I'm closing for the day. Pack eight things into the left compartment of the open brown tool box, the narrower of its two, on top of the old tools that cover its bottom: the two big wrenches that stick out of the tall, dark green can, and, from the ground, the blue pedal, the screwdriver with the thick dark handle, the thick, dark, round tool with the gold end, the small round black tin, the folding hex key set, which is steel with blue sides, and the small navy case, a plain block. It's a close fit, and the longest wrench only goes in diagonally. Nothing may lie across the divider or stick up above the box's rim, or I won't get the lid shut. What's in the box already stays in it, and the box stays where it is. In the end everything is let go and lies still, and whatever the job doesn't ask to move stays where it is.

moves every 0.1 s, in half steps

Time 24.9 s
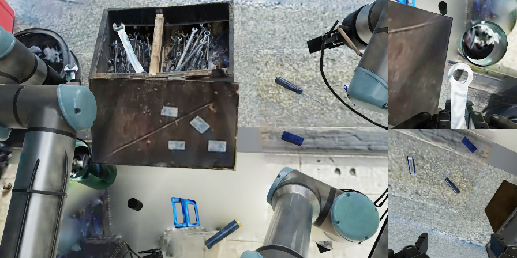C568 R562666360485588546404499472088 L398679339495599514402498482022

L593490676510478503490
L651494754515466504490
L635496721514470504490
L673510743516466502490
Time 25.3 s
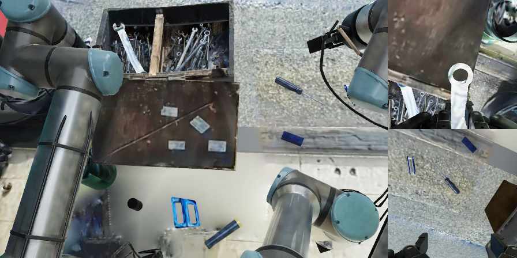C568 R562666360485588546404499472088 L410678360492598517404497472022

L633512675512476501490
L651522677513476499490
L633524645511480499490
L602520606508484500490
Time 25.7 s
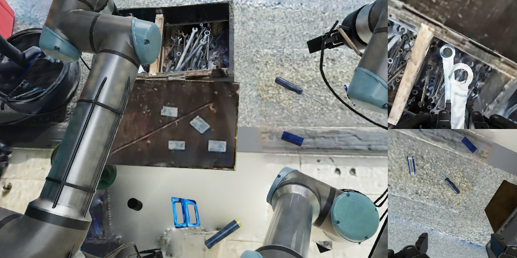C568 R562666360485588546404499472088 L427679383490597521408499462022

L566516570506490500490
L537510539504494501490
L518506519
L508504510
